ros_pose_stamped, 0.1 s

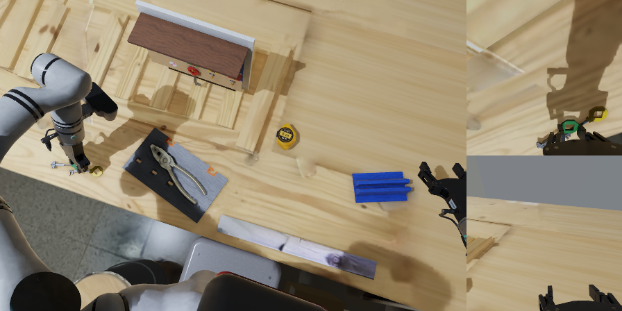R 422 -333 159, 79 19 -58, 26 -96 4, 64. L 192 485 21, -40 20 -90, -45 -89 0, 28. Camera 173 51 794, 21 7 -97, 32 -95 0
right_pose: {position: {x: 0.4225, y: -0.3332, z: 0.1588}, orientation: {x: -0.881, y: -0.126, z: -0.454, w: 0.043}}
right_gripper: {position: 0.0642}
left_pose: {position: {x: 0.1920, y: 0.4855, z: 0.0214}, orientation: {x: -0.947, y: 0.227, z: 0.223, w: 0.052}}
left_gripper: {position: 0.0278}

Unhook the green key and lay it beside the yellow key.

left_pose: {position: {x: 0.1919, y: 0.4853, z: 0.0167}, orientation: {x: -0.947, y: 0.227, z: 0.223, w: 0.052}}
left_gripper: {position: 0.0178}
